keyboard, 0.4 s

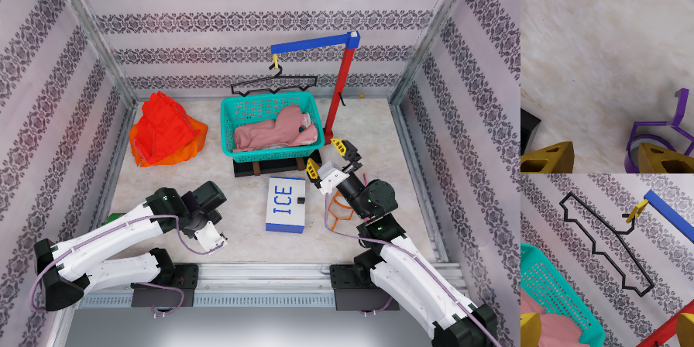R 153 624 420, -54 -16 83, 63 -72 28, 75. L -165 793 292, 12 96 26, -78 25 -58, 36. Camera 945, -1 87 50, 100 2 0

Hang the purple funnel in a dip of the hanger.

L> a16 f3 s3 k1 e3 j5 x1
